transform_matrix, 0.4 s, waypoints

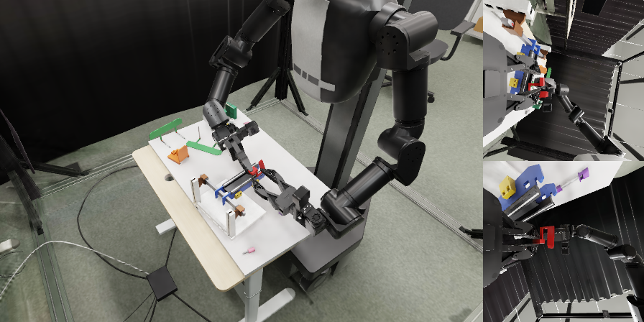R 340 38 182, 16 98 8, 24 -12 96, 12. L 331 67 179, 15 -98 9, -96 -12 24, 38. Camera 788 645 964, -40 -59 -70, -83 56 0
right matrix: -0.958 0.242 0.156 0.340 0.131 -0.116 0.985 0.038 0.257 0.963 0.080 0.182; gripper: 0.012
left matrix: 0.221 -0.964 0.149 0.331 0.126 -0.123 -0.984 0.067 0.967 0.237 0.094 0.179; gripper: 0.038

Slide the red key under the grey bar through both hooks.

right matrix: -0.990 0.137 0.037 0.392 0.074 0.275 0.959 0.024 0.121 0.952 -0.282 0.180; gripper: 0.000
left matrix: 0.314 -0.923 0.224 0.319 -0.239 -0.305 -0.922 0.145 0.919 0.236 -0.316 0.176; gripper: 0.039
